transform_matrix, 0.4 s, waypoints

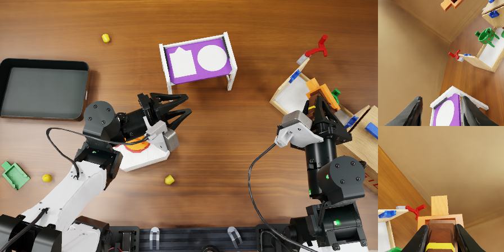R 274 -247 274, 100 -6 -8, 3 -52 85, 25. L 287 30 240, 38 -92 -4, -54 -19 -82, 36. Camera 29 22 903, 30 0 -95, -1 -100 0
right matrix: 0.092 0.032 0.995 0.274 0.853 -0.519 -0.062 -0.247 0.514 0.854 -0.075 0.274; gripper: 0.025
left matrix: -0.749 -0.542 0.381 0.287 -0.333 -0.189 -0.924 0.030 0.572 -0.819 -0.039 0.240; gripper: 0.036

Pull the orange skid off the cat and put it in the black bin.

right matrix: -0.134 0.141 0.981 0.258 0.953 -0.252 0.167 -0.198 0.271 0.957 -0.100 0.256; gripper: 0.007
left matrix: -0.940 -0.323 0.105 0.284 -0.106 -0.013 -0.994 -0.017 0.323 -0.946 -0.022 0.244
